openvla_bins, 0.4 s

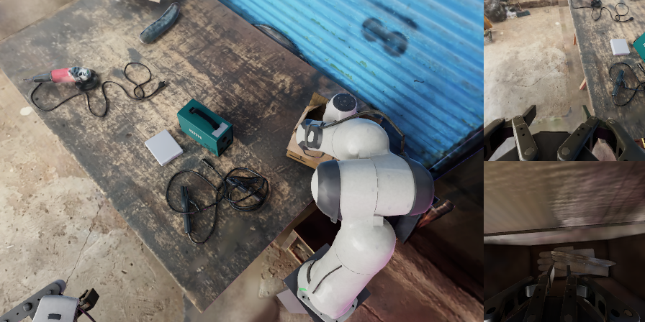R 341 -87 1250, 11 26 96, 84 49 -23, 26. L -416 352 742, -29 5 96, 80 -54 27, 85. Camera 1222, 0 -44 -90

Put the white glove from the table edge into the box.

128 128 127 128 128 128 76 128 128 128 128 128 128 246
